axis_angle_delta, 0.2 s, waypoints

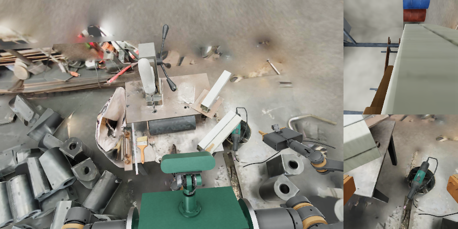R 408 -452 332, 71 23 -67, 26 -96 -6, 69. L 366 -169 273, 67 -74 6, 4 -5 -100, 2. Camera 35 44 1333, 45 -1 -89, -7 -100 -2

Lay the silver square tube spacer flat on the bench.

right position: 0.0 0.0 0.0; gripper: 7.0
left position: 0.0 0.2 -5.0; rotation: 0.04 0.80 0.60 1.3; gripper: 0.0
